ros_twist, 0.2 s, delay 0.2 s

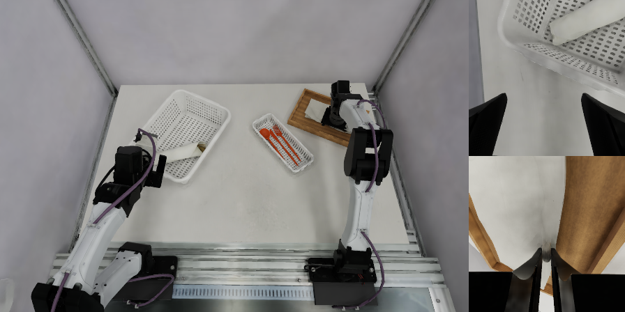R 556 -335 30, 32 -21 -92, -84 39 -38, 9. L 273 318 167, 75 14 -64, -7 -95 -30, 85. Camera -129 -3 983, 48 3 -87, 2 -100 -3

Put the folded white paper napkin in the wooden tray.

right_twist: {linear: {x: 0.001, y: -0.001, z: -0.002}, angular: {x: 0.01, y: -0.01, z: -0.01}}
right_gripper: {position: 0.000}
left_twist: {linear: {x: 0.000, y: 0.000, z: 0.000}, angular: {x: 0.00, y: 0.00, z: 0.00}}
left_gripper: {position: 0.085}
